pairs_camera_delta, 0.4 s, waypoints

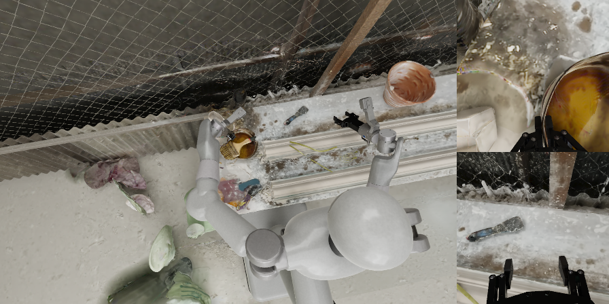R 533 -165 1255, -34 -49 80, 92 -36 17, 58. L 19 -96 1390, 34 -1 94, 68 69 -24, 5. Camera 1357, 1 -27 -96

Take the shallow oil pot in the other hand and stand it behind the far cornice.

R: position x=+0 y=+0 z=+0 rotation rx=-0.1 ry=-0.1 rz=+0.0 grip=-1 | L: position x=+2 y=-1 z=-6 rotation rx=-0.1 ry=+0.0 rz=+0.0 grip=-5
